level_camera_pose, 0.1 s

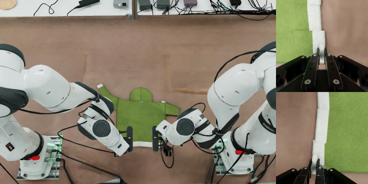R 148 1104 231, -15 99 -1, -1 1 100, 12. L -82 1102 229, 15 99 0, 1 0 -100, 12. Camera 1125, 1 89 45, 100 -1 0
R537776308485599499499501600012 L479776307515599500501500400012

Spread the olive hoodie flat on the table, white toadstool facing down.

R537776308485599499499501600000 L479775307515599500501500400000
